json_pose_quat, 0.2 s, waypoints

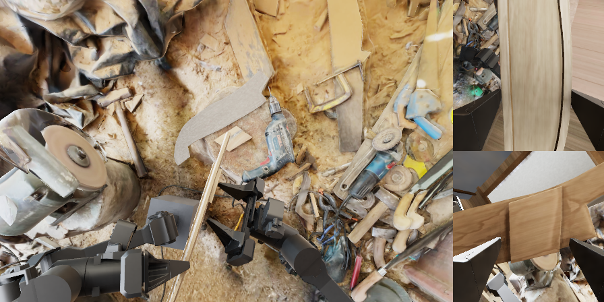R 117 46 347, 30 91 30, 82 -8 -57, 82. L 5 91 413, 21 -94 -28, 29 -21 93, 75. Camera 161 37 903, 12 2 -99, 18 -98 0
{"right": {"position": [0.117, 0.046, 0.347], "rotation": [0.654, -0.565, -0.179, -0.470], "gripper": 0.082}, "left": {"position": [0.005, 0.091, 0.413], "rotation": [0.602, 0.777, 0.185, -0.007], "gripper": 0.075}}

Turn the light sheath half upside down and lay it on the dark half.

{"right": {"position": [0.114, 0.037, 0.316], "rotation": [0.632, -0.624, -0.147, -0.436]}, "left": {"position": [0.023, 0.100, 0.418], "rotation": [0.580, 0.789, 0.191, 0.067], "gripper": 0.062}}
